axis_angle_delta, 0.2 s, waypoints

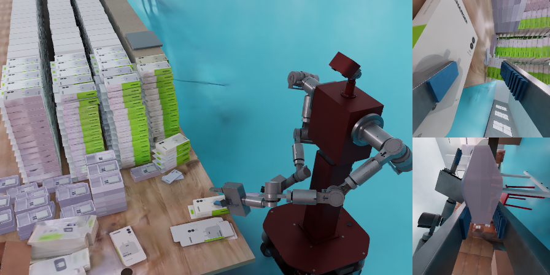R 409 41 -8, 91 39 11, 13 -2 -99, 27. L 630 21 74, 50 -78 -37, 20 -31 93, 63. Base. Head 0 54. Camera 1155 1298 1339, -29 -77 -56, -94 35 0

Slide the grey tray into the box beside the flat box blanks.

right position: 0.1 0.3 0.1; gripper: 2.2
left position: 0.0 0.0 0.0; rotation: -0.46 -0.87 0.18 0.1; gripper: 6.4
base: 0.0 0.0 0.0
